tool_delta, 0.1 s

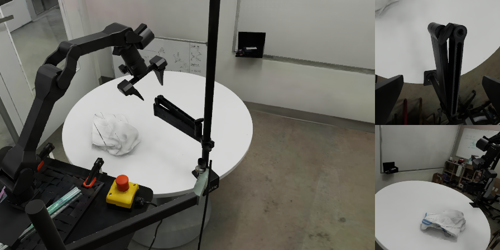R -125 621 923, 36 93 8, 73 -34 59, 86. Camera 937, 1 65 76, 100 -1 0

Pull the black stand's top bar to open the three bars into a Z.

R495501513502498494500
